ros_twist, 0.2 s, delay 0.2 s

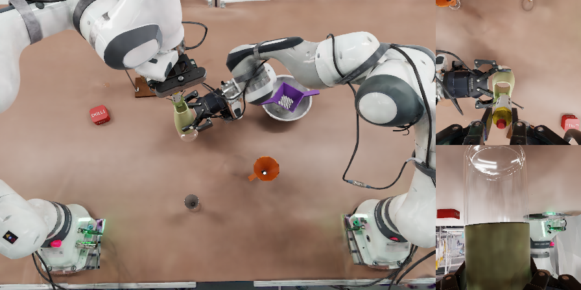R 333 140 137, -38 89 -23, -92 -39 0, 69. L 334 128 352, 0 3 -100, -42 91 3, 25. Camera -82 9 1055, 33 0 -94, -1 -100 -1

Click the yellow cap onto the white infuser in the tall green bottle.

right_twist: {linear: {x: 0.000, y: 0.000, z: 0.000}, angular: {x: 0.00, y: 0.00, z: 0.00}}
right_gripper: {position: 0.028}
left_twist: {linear: {x: -0.001, y: 0.001, z: -0.002}, angular: {x: 0.00, y: 0.00, z: 0.00}}
left_gripper: {position: 0.000}
